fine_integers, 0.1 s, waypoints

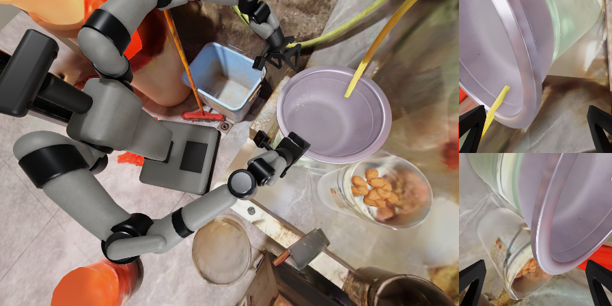R 593 -7 543, 50 40 -77, 38 69 61, 89. L 543 332 542, 57 -27 -78, -55 58 -60, 89. Camera 465 -149 1063, -16 21 -97, 98 17 -12
59333,-699,54346,7682,25253,7892,8913,54307,33210,54209,-10652,23820,-6973,8902

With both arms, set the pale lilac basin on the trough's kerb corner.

59307,-701,54318,7656,25365,7904,8913,54973,33146,54298,-10414,23767,-6942,8902
